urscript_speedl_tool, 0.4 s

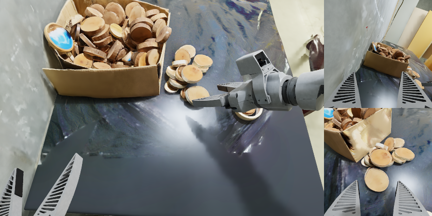R 178 537 306, -45 80 39, 79 15 59, 103. L -192 405 63, -4 34 94, 93 -32 16, 119. Camera 592, 6 90 43, 100 -6 0

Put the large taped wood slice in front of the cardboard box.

speedl(in_tool([0.003, -0.007, 0.021, 0.01, 0.02, -0.01]), a=5) # right
rq_move(35) # right
speedl(in_tool([0.000, 0.000, 0.000, 0.00, 0.00, 0.00]), a=5) # left
rq_move(3) # left
